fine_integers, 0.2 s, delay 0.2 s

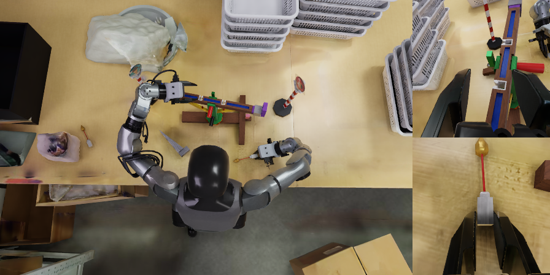R 186 -179 11, -20 68 -70, 96 30 1, 15. L 334 88 297, 22 -90 -39, -96 -11 -27, 41. Camera -48 9 1340, 21 2 -98, 10 -100 0
18639,-17908,1094,-14453,-19692,-6135,1461,33399,8751,29680,15358,-16320,12947,4120

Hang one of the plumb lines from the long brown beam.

18681,-18092,1108,-14533,-19692,-6126,0,33406,8738,29652,15365,-16321,12944,4153
